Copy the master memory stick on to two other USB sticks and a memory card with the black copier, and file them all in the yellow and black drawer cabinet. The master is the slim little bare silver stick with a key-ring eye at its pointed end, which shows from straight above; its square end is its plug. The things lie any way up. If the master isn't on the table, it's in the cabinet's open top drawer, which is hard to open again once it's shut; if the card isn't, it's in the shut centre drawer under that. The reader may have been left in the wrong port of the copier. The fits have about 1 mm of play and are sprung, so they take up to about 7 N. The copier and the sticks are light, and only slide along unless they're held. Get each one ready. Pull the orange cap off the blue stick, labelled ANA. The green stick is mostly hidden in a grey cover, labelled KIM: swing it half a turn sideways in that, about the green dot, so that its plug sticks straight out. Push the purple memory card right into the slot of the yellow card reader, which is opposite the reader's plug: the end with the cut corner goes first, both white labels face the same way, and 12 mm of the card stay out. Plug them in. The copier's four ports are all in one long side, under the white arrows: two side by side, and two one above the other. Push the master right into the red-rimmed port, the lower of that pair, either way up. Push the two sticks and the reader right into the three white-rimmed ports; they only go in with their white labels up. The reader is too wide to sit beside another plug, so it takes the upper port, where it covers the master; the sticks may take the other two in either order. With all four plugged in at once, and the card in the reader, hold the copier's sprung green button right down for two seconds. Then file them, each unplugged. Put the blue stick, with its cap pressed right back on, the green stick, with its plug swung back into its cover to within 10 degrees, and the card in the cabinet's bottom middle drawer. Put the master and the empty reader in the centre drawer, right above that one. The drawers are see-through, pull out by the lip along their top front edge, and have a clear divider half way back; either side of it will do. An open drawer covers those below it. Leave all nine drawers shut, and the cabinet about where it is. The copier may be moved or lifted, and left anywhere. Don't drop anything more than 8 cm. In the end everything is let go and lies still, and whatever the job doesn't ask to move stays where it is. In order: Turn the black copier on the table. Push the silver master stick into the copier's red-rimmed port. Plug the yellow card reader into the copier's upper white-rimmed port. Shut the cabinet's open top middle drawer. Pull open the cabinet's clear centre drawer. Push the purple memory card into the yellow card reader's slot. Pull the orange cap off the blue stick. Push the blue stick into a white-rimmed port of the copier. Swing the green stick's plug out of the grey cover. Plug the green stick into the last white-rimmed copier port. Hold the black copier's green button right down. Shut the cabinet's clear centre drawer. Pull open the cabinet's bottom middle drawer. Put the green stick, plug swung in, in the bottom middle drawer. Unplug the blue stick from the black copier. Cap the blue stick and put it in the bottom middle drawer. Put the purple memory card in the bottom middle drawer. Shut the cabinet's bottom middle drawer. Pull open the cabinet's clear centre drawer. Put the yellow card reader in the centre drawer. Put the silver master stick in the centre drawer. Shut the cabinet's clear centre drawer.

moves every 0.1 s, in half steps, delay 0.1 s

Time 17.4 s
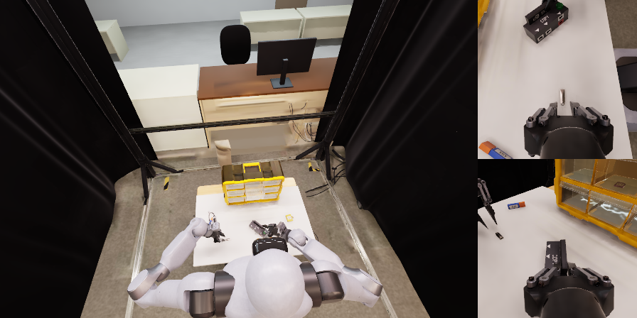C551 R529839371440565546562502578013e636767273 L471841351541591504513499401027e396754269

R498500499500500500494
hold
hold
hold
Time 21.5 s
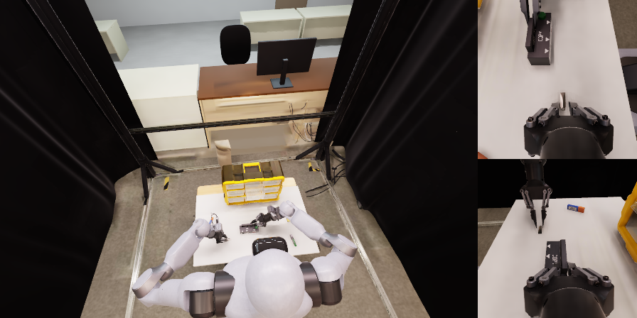C551 R511838373424565492491502600013e623767312 L474847352542591504513498401020e399758271

L497508501
L497508501
L498508499
L498508499
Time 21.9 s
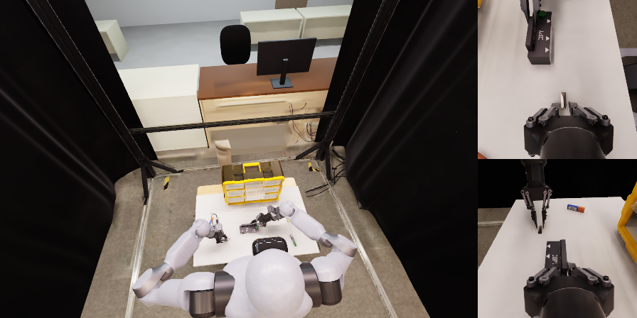C551 R511838373424565492491502600013e623767312 L474848352542591504513498401020e399758271

L498506499
L498506499
L498506499
L496506498
L496506498
L496506498
L496504498
L496504498
L496506498
L496506498
L496504498
L496504498
L496506498
L496504498
L496504498
L496502498499498502494
L496502498499498502494
L496502498500500500490
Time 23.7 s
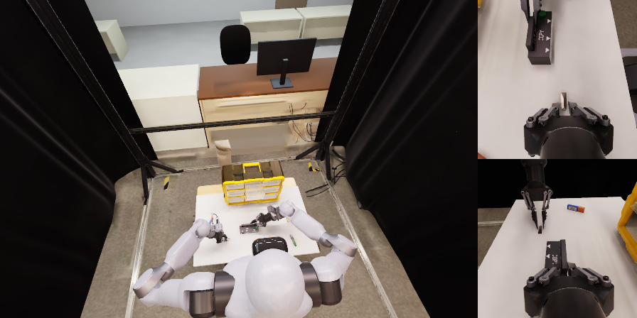C551 R511838373424565492491502600013e623767312 L475848352542591504513498401018e399758271

L498502499500500500493
hold
hold
hold
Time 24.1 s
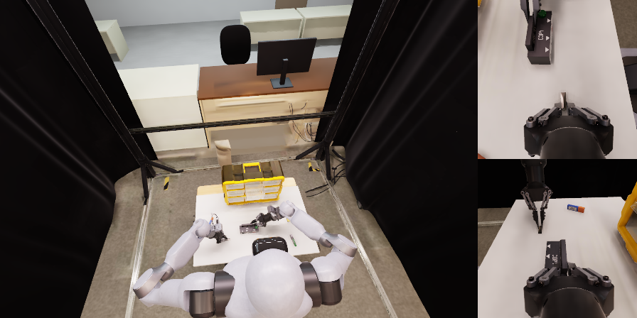C551 R511838373424565492491502600013e623767312 L475848352542591504513498401010e399758270

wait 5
L504474500500494500500
L511446500500488500500
L533446503501480498500
L549462503503470497500
L556476495503470493500
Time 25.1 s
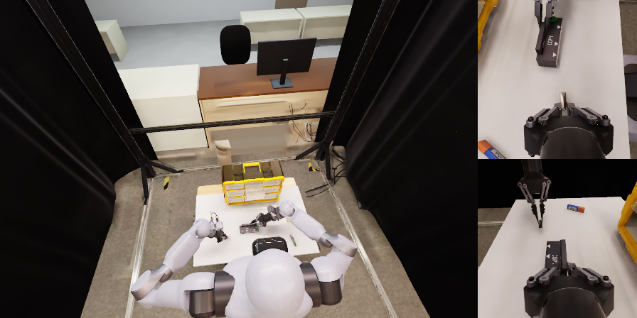C551 R511838373424565492491502600013e623767312 L477841353539591511530499405011e401760267

L542480493500482496500
L536482497498476499500e735686394
L544476503499464502500e818704385
L554474494496446498500e849670389
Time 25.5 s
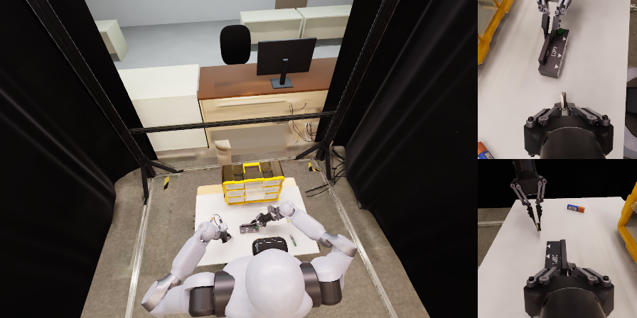C551 R511838373424565492491502600013e623767312 L485838354539590517537502407011e421774257

L540480486493434497500e846612401
L543484479491432496500e829556418
L543488479496448488500e728512430
L534488486501476487500e600494462
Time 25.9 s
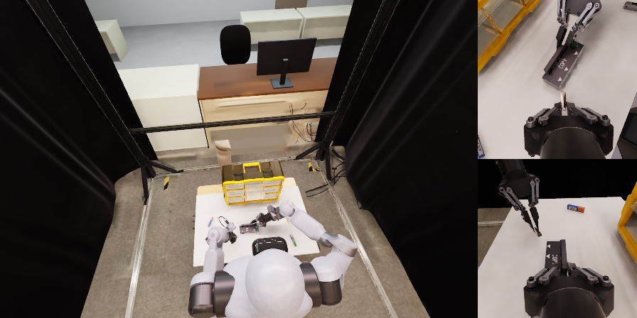C551 R511838373424565492491502600013e623767312 L494836353533590528567499425011e464791245

L502496496502494496500
L498494504
L501494503
L501494503
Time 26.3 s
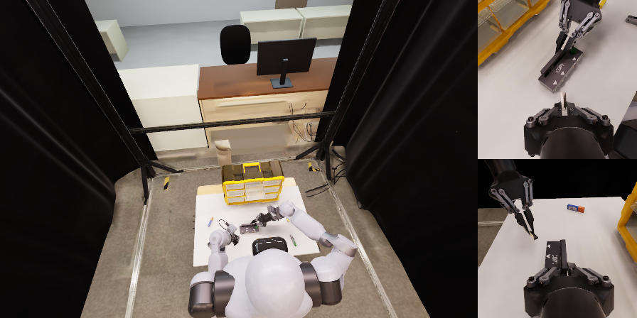C551 R511838373424565492491502600013e623767312 L494836352533590529569498427011e473790241

L504494502
L504494502
L502496501
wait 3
L511502500506496496500
L509502499506496496500
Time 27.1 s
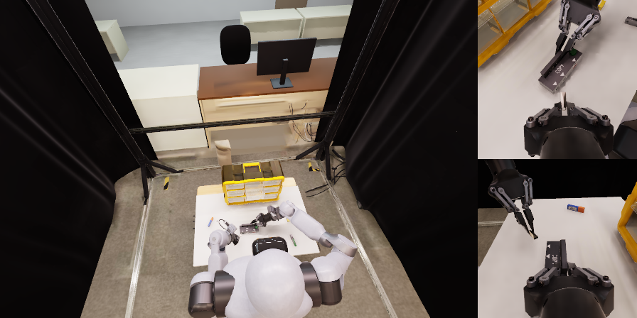C551 R511838373424565492491502600013e623767312 L494835353534589531569499428011e473790241

L503506493
hold
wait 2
L509502499503498497500
L509502499
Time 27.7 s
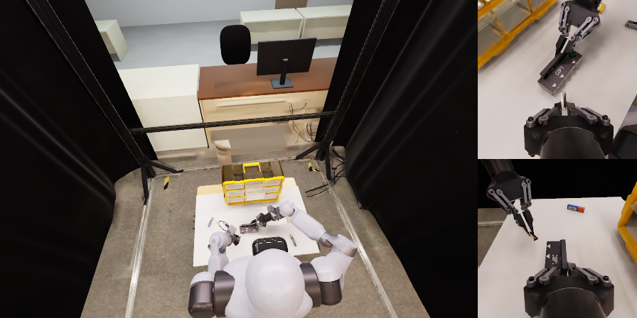C551 R511838373424565492491502600013e623767312 L495835353535588533570499429011e474790238

L505504493
hold
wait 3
L504502500503496497500
L504502500
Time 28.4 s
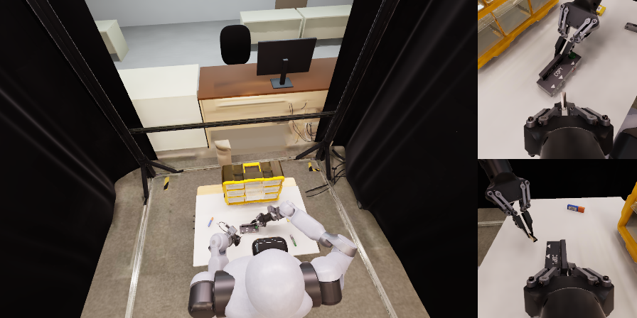C551 R511838373424565492491502600013e623767312 L496836353536586536571499430011e474789236

L502504494
hold
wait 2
L504500500503498499500
L504500500
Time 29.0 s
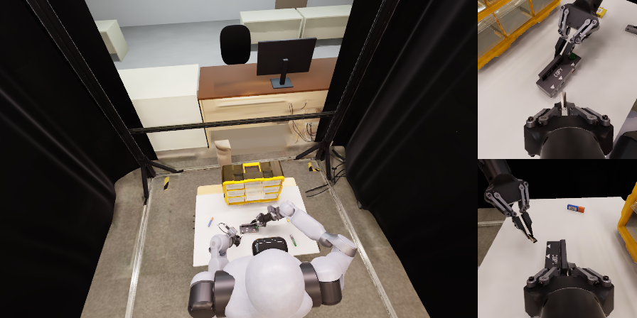C551 R511838373424565492491502600013e623767312 L497836353536586537572499430011e474788235

L503502497
hold
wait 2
L502498501509490493500
L503496503516482487500
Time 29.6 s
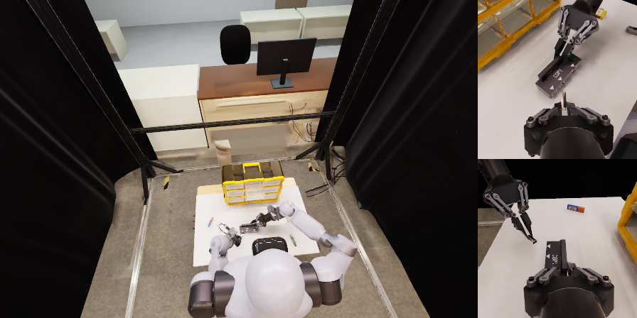C551 R511838373424565492491502600013e623767312 L497836353537584539573500432011e474787232

L500502494516480487500e493470432
L499500497516480487500
L502502494516480487500
L502500496519480486500e496466442
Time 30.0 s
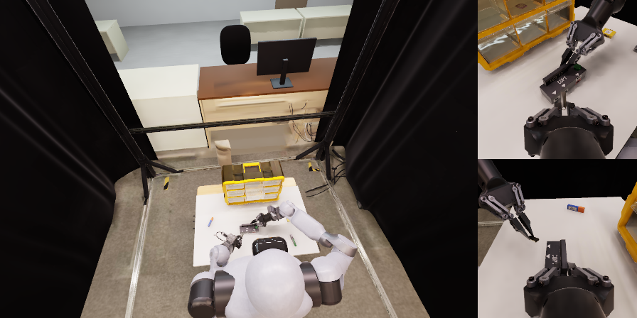C551 R511838373424565492491502600013e623767312 L498834355538572558584500445011e474781219

L503504493517480485500e490466446
L503508493516480487500
L505508493508490492500
L504508491e492494492
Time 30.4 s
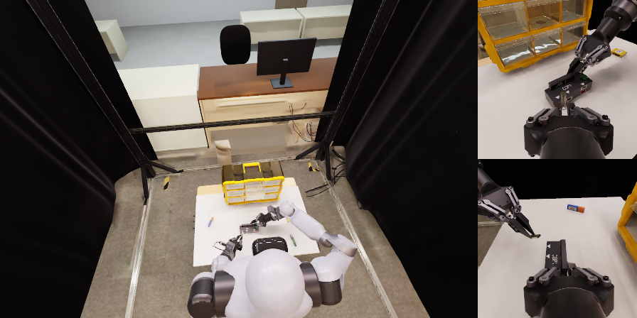C551 R511838373424565492491502600013e623767312 L499833354536562570589499455011e475776211

Le486500498
hold
hold
hold
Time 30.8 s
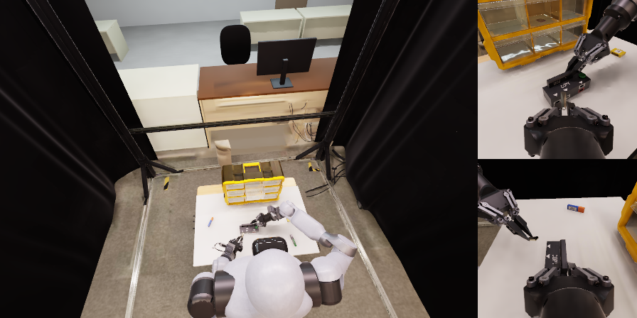C551 R511838373424565492491502600013e623767312 L499834354536562570590498456011e473775210

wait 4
L502496505502500501500e482502501
L506484516507500499500e440506508
L512478518508502497500e392508516
L512490507e359502528
L506506492497502501500e354492535
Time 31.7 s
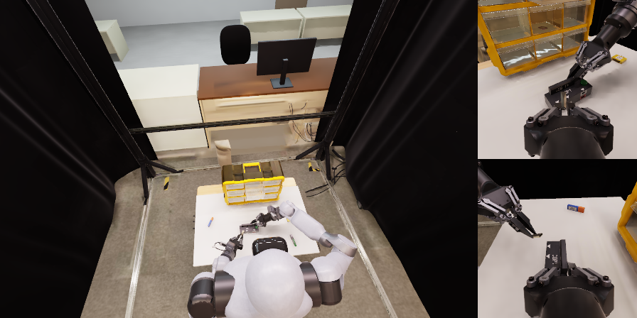C551 R511838373424565492491502600013e623767312 L499831357536559572590498456011e456776213

L498522478492502503500e375484535
L496520479492504503500e420486525
L500510489e467494512
hold
